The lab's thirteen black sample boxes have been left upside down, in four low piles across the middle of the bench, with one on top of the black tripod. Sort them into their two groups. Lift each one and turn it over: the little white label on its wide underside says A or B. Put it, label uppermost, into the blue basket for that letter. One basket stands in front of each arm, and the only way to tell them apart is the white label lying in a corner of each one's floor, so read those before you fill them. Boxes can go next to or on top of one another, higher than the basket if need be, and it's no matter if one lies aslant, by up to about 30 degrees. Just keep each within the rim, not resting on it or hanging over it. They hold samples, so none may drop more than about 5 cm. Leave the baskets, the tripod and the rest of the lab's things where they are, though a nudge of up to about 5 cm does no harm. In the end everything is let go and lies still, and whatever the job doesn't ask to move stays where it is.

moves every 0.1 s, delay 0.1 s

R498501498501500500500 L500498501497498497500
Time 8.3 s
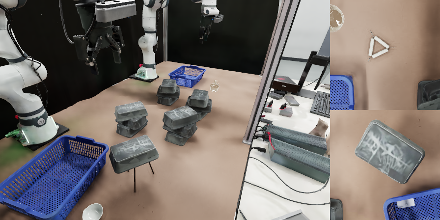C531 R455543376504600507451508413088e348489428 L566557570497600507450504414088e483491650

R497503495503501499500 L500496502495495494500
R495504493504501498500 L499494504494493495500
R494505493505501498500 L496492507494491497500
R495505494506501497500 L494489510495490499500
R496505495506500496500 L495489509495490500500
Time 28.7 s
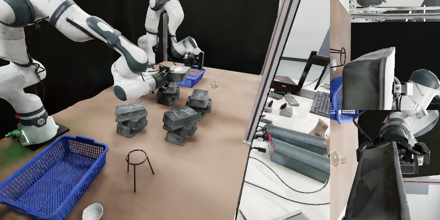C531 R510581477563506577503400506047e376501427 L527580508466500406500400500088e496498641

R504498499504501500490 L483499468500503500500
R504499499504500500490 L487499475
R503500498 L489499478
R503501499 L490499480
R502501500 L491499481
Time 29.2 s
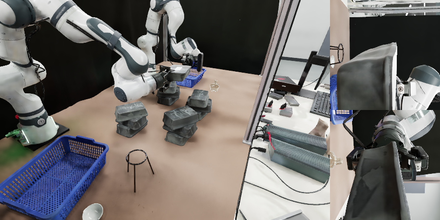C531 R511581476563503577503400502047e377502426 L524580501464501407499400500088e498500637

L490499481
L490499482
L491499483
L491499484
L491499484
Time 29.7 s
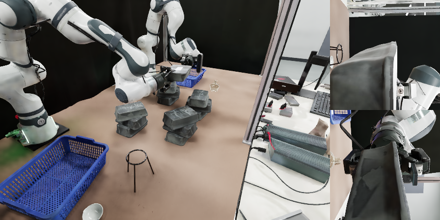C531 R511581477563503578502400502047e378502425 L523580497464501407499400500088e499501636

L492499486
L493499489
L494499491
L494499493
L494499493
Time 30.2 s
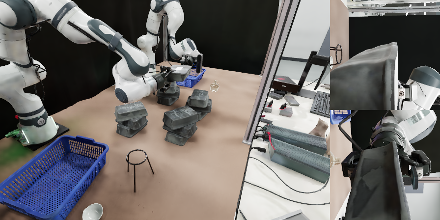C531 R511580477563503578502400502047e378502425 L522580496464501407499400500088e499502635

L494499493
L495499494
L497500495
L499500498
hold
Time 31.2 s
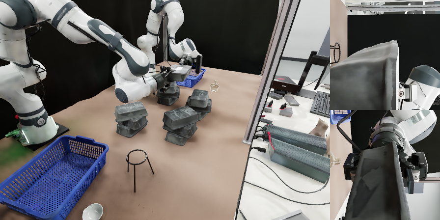C531 R512580476563503577502400502047e377502426 L521581494464501407499400499052e500502634

L499497501499500501460
R498503501 L498495501499501501460
R498503501 L498495501499501501460
R498503501 L498495501499501501460
R498503501 L498495501
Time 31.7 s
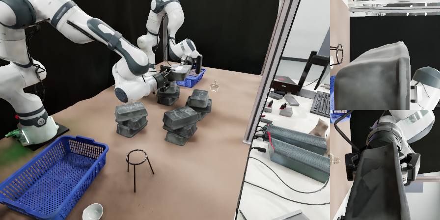C531 R512579476563503577502400502047e377502426 L521581494464501407499400499049e500503634

R498503501 L498495501
R498503501 L498495501
R498504501 L498496501
R498504501 L498497501
R498505501 L498497500
R499504501 L499497500
R499504501 L499497500
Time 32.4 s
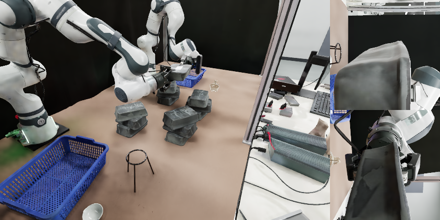C531 R511580476563503577502400502047e377502426 L521581494464500407500400500048e500502634

R499503501 L499497500
R499503501 L499497500
R499503501 L499497500
R500503501 L499497500
R500503501 L499497500
R500503501 L499497500
R500503501 L500497500
R500503501 L500497500
R500503501 L500497500
R500503501499500500540 L500497500
R500503501499500500540 L500497500
R500503501499500500540 L500497500
R500503500499500500533
R501501499499500499520 L501504500
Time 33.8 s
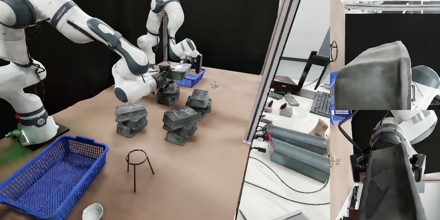C531 R511581477563504578504400502085e377502426 L520578493463498407501400501048e499502634

R502499497500500499507 L503508501
R502497496 L504510502
R502497496 L504510502
R502497496 L504510502
R502497497 L504510502
R501497499 L503510501
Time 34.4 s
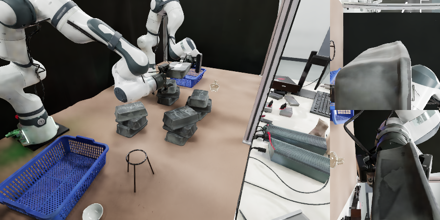C531 R511581476563504577503400503088e377502426 L521578494463499407501400501048e499502635

R501496501 L501509501
R501496502 L499507500
R497496497 L498506500
R493496492 L498505500
R485497482 L501503506
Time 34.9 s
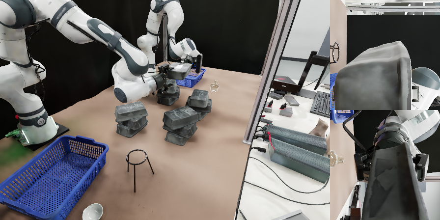C531 R511581475563504577503400502088e376501425 L521580494464500407501400500048e499502635

R476498473 L504502513
R474498474 L508501527501502499490
R474497479 L510500540502504498490
R477495487498500500500 L509496548502505498490
R479495492 L508493553503506499490
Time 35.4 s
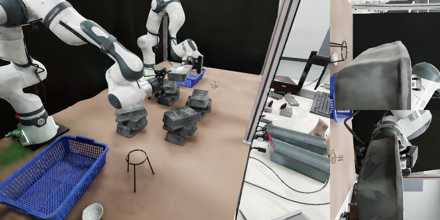C531 R506582466564503577502400502088e374500423 L525584502461503408498400498048e500501637

R480495493498499501500 L505490554504506500490
R481495492 L503489553505506500490
R481496490498499501500 L502489553505506500490
R481496489 L502490553505506500490
R481496490498500502500 L502490551505506500490
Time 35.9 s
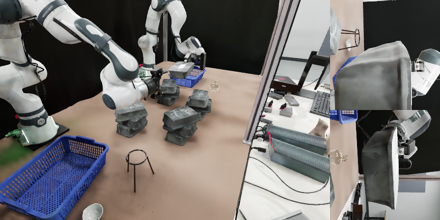C531 R501582463563505577502400504088e371498424 L529585520454509412494400493048e498498644

R480496491498500503500 L503491551505505500490
R479496492498499503500 L503491551505505500490
R479496493497499504500 L503491550505505500490
R479497492498499504500 L503491551504506500490
R479497492498500505500 L503491551504506499490
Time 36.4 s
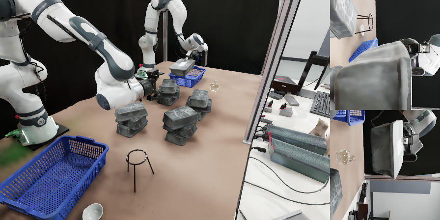C531 R496584460563509577504400508088e367496424 L533586540448516416490401487048e496495650

R479497493498500505500 L503491550504505499490
R479497493498500505500 L503491549505505499490
R479497493497500505500 L503491549505505499490
R480497493497500506500 L502491548505505500490
R480498492497500506500 L503491548505505499490
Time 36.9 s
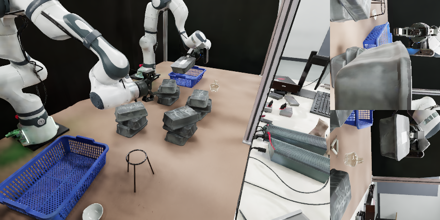C531 R491585457562513578506401511088e364495425 L537587556443522421486402483048e496494654

R480498492496500506500 L504492548504505499490
R480499492496500506500 L504492547504505499490
R480500493496501506500 L505491547504506499490
R480500493496501506500 L506491547504506498490
R480500493496501506500 L507491545503506497490
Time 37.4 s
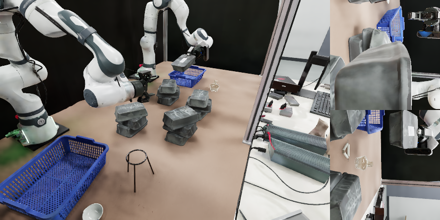C531 R486586455560519578510402517088e360493427 L540588576438529427482404478048e495494658

R480499493496501506500 L508492545503506497490
R480499492496501507500 L508492546502506497490
R481499492496501506500 L507492545502506497490
R481499492495501506500 L508493545502507496490
R481499492495501506500 L508494546502507496490
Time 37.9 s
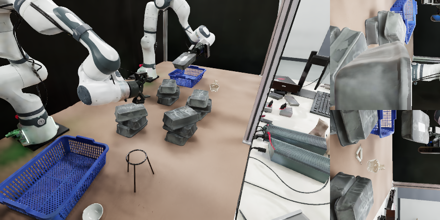C531 R481588452559525577514403521088e356491429 L543589592435534433477406475048e496494661

R481499493496501506500 L509495544502507497490
R481498493496501506500 L509495545502507497490
R480499492496501506500 L510496545501507497490
R481499492496501506500 L510498544501507498490
R481499492496502506500 L511499545501507498490
